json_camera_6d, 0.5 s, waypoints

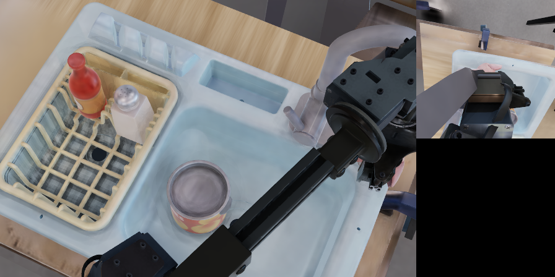R 161 14 651, 0 43 90, -25 87 -42, 36. Camera 708, 0 -40 -92
{"arm": {"position": [0.161, 0.014, 0.651], "rotation": [0.969, 0.224, -0.107, -0.248, 0.873, -0.420], "gripper": 0.036}}

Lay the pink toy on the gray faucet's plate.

{"arm": {"position": [0.162, -0.009, 0.691], "rotation": [0.969, 0.218, -0.112, -0.245, 0.874, -0.420], "gripper": 0.000}}
